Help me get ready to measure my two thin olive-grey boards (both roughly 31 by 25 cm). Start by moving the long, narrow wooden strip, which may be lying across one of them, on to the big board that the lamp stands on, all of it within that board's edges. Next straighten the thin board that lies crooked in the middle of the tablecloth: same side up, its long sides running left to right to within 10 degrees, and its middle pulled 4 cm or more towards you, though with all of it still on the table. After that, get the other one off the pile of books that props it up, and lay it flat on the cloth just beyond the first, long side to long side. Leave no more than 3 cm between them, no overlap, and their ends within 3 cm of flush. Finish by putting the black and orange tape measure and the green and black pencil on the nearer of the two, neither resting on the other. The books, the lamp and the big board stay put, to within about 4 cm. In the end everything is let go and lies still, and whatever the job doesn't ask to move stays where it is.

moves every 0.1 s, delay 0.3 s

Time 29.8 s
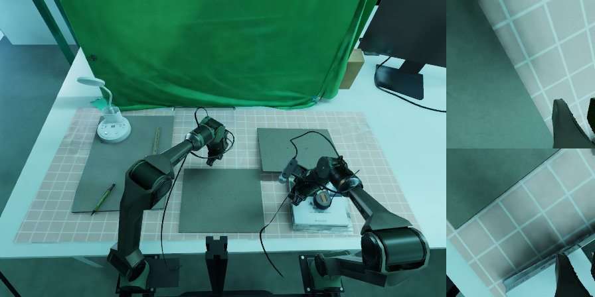C556 R564705342478597510559505581024 L500708383512597520544477587023

R516501507493512509500 L516500511508511501500
R517501509493513510509 L518500511508512501505
R519501511493514511509 L519499512509513501505
R515501508493511510500 L516500512508512501500
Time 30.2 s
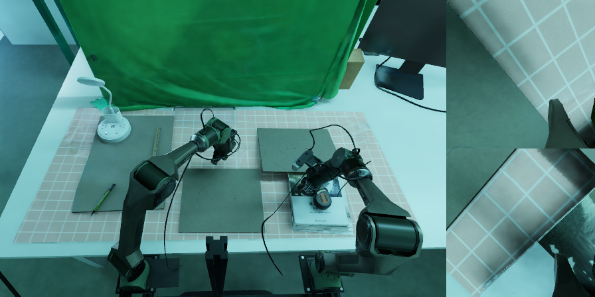C556 R573704350474596513571510570025 L506707384515596523555472579029

R515500510493512510505 L518499512509512501505
R517500513493513511505 L520499512509513501505
R513501509494512511500 L517500511508512500500
R514501511494514512505 L519500511509513500505
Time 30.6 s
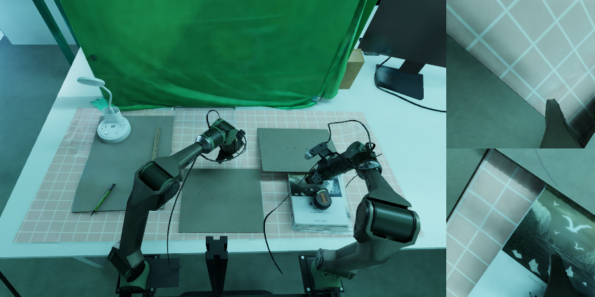C556 R582704357470594517581516557035 L513706385519595526564468570034

R516501513494515513500 L521500512509513500505
R513501511494513512500 L519501511508511500500
R514501512494513512500 L520501510508512500505
R515501515494514513500 L521501511509513500505
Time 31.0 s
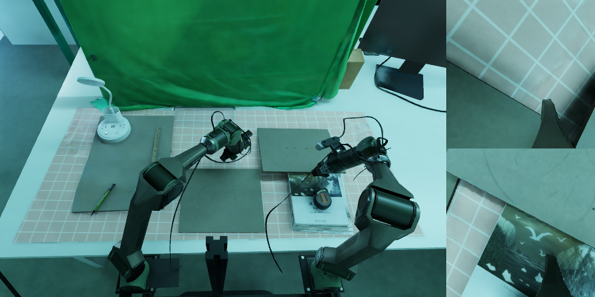C556 R590703365467592521587521544041 L519705386523593529573464558041

R511501511494512512500 L519501510508511499500
R513502513494514513509 L521501510508512499505
R515503515494515513509 L523501510508513499505
R511503512495512512500 L520501510508511499500
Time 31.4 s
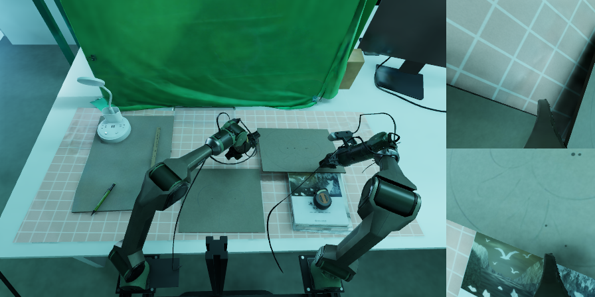C556 R599703372464590526592528529043 L525705387527591532580460546047

R511503512495512512505 L520502509508511498505
R510503512495511512505 L519503509508510498500
R510503512495511512500 L519502510508510498500
R503503506495508511500 L514502509506508499500
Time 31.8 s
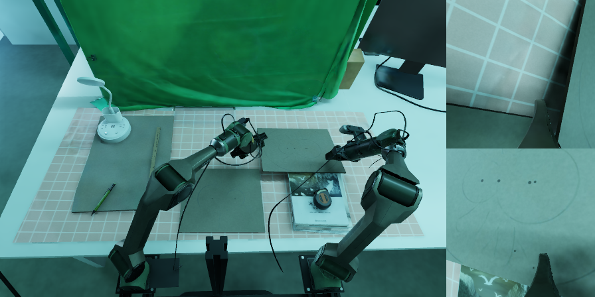C556 R607703380463588531593534512052 L532705387532589533584458533053

R500503503496506510500 L512502509506507499500
R498503502496505510500 L510502509505506499500
R499502502496505510500 L510502509505505499500
R498502500496504509500 L509502508505504499500
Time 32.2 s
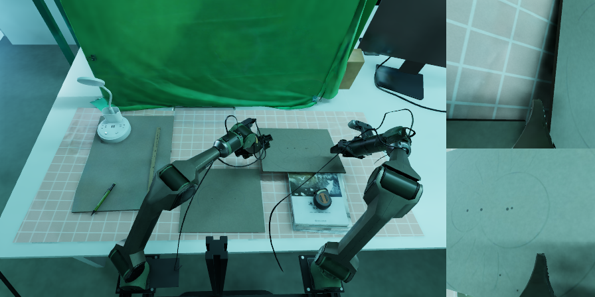C556 R613704386463586535592540500056 L537705388536587534587455522056

R496502499496503509500 L508502508505504499500
R495503499496502508500 L508501508505504499500
R494503499496502508500 L508501509505504499500
R495503499496502508500 L507501509505503499500
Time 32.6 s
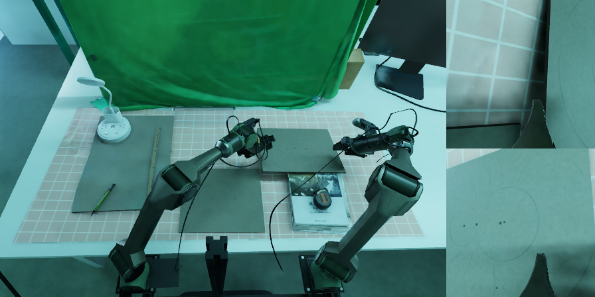C556 R616704389463585537590543493056 L539706388538586534588455516056

R493502497497501508500 L506501508504502499500
R491502495497500507500 L504502508503501499500
R489502493497499507500 L503501508503501499500
R489502493497499507500 L501502508503501499500
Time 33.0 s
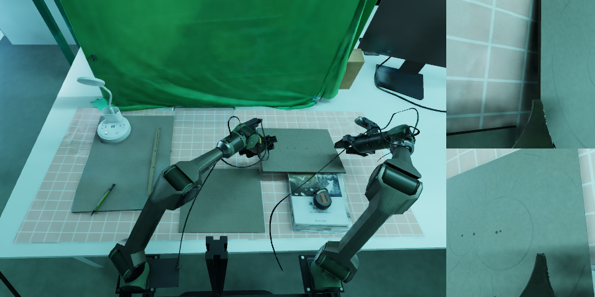C556 R618705391463584539589544489056 L541706388540585534588454512056

R489502493497498507500 L501502508503500499500
R489502493497498506500 L500502508
R490502494497498505500 L499502507
R493502496498499503500 L498502505
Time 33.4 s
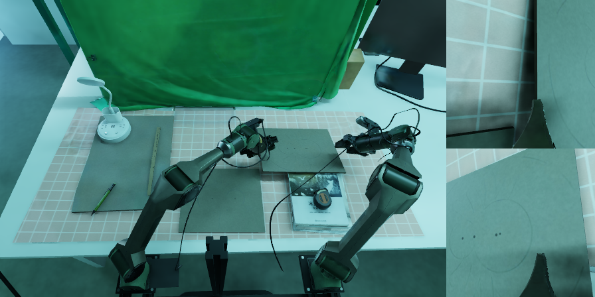C556 R619704391462584539588545489056 L542706388541585534588453511056

R496502497 L497502504
R498502498 L497502503
R499502499 L498502501
L499502500
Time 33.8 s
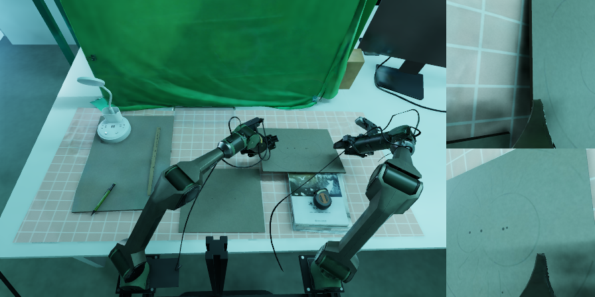C556 R617704390458583537587549489056 L543706390542584535587452510056

hold
hold
hold
hold
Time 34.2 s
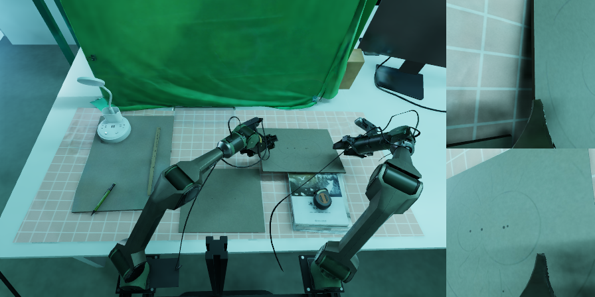C556 R616705389458583536586549489056 L542706390542584536587452510056

R502511510 L504509500
R504522520 L508519500
R504520520 L507518499
R502519514 L506520498
R501519509 L505521497
R499517507502500498500 L507518498
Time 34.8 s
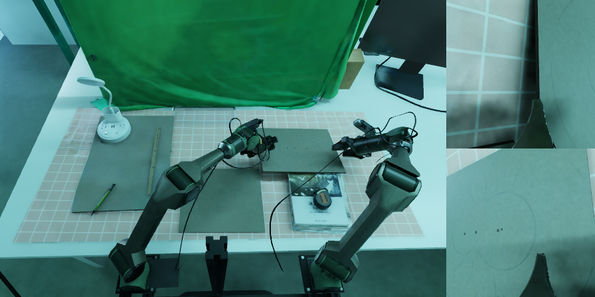C556 R617710391456583534585550488056 L543710391541584536588453510056

R497516505 L508516497
R493509504 L511508497
R490504504 L513502497
R489500504 L514498498
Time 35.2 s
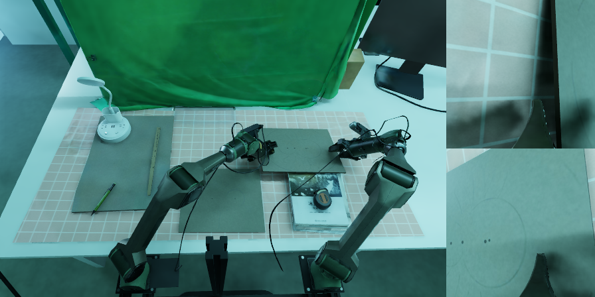C556 R617716393456583535585550487056 L544717391541584536588453510056

R490497505503499498500 L514496498
R491494505503499498500 L512496496
R492493505503500497500 L510496496
R495490505503500497500 L506493496
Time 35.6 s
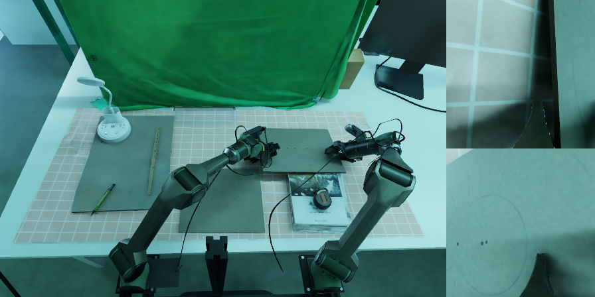C556 R614719393456583534585551486056 L547719391542583536587452509056

R499488505503501497500 L504490497
R501485506502502497500 L504487498499498500500
R501484507501503497500 L504484499499497500500
R501482507501503497500 L504482500499497500500
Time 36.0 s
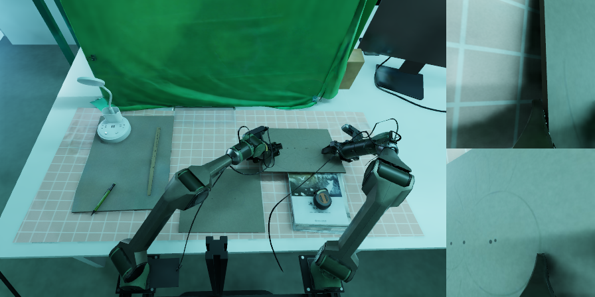C556 R611719393456583534585551487056 L549719391541584536588453510056

R501480508502503496500 L505479501499497500500
R501483508503501497500 L505481500
R500486507503500497500 L505485498
R500488506503499497500 L505487497
